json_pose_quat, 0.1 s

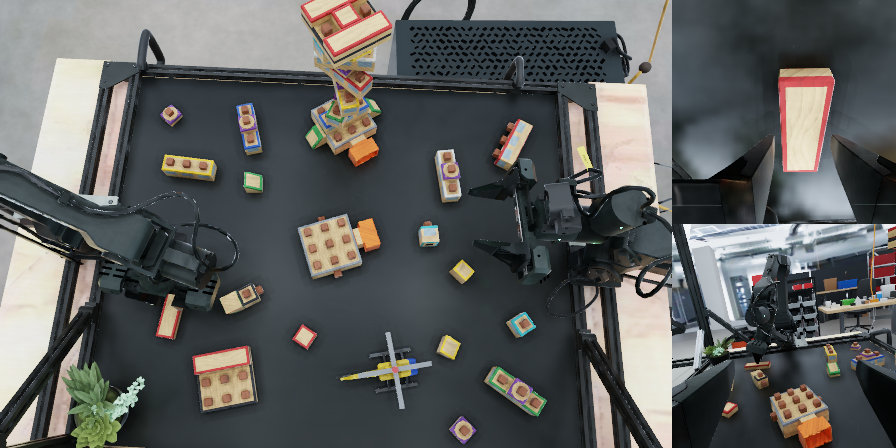R 17 -211 209, -1 99 10, 99 3 -15, 80. L -115 291 36, -34 5 -94, -13 -99 0, 37. Camera -223 -13 959, 28 2 -96, 5 -100 0
{"right": {"position": [0.017, -0.211, 0.209], "rotation": [0.567, -0.506, -0.440, -0.478], "gripper": 0.080}, "left": {"position": [-0.115, 0.291, 0.036], "rotation": [0.013, -0.983, 0.063, 0.174], "gripper": 0.037}}

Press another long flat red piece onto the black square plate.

{"left": {"gripper": 0.039}}
